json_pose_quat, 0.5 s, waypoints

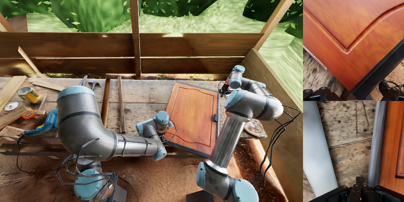R 781 -566 21, -1 0 -100, 17 98 0, 0. L 329 22 4, -1 0 -100, -88 -47 1, 87. Camera -61 77 939, 62 2 -78, 5 -100 2
{"right": {"position": [0.781, -0.566, 0.021], "rotation": [0.003, -0.087, -0.996, 0.001], "gripper": 0.000}, "left": {"position": [0.329, 0.022, 0.004], "rotation": [0.002, 0.857, -0.515, -0.003], "gripper": 0.087}}

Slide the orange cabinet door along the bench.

{"right": {"position": [0.783, -0.563, 0.018], "rotation": [0.001, -0.087, -0.996, 0.001]}, "left": {"position": [0.325, 0.016, 0.005], "rotation": [0.002, 0.863, -0.506, -0.002], "gripper": 0.088}}
